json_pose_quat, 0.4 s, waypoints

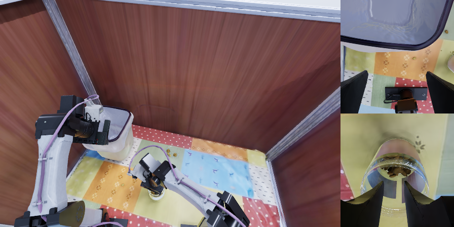R 165 3 89, 5 32 -95, 97 -23 -3, 29. L 273 270 312, 49 -1 -87, -2 -100 0, 87. Camera -45 -56 871, 67 2 -74, 7 -100 3
{"right": {"position": [0.165, 0.003, 0.089], "rotation": [0.111, -0.776, -0.609, -0.119], "gripper": 0.029}, "left": {"position": [0.273, 0.270, 0.312], "rotation": [0.004, 0.968, -0.007, 0.253], "gripper": 0.087}}

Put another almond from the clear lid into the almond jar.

{"right": {"position": [0.200, -0.001, 0.148], "rotation": [0.109, -0.790, -0.588, -0.138], "gripper": 0.030}, "left": {"position": [0.273, 0.270, 0.313], "rotation": [0.004, 0.967, -0.007, 0.253]}}
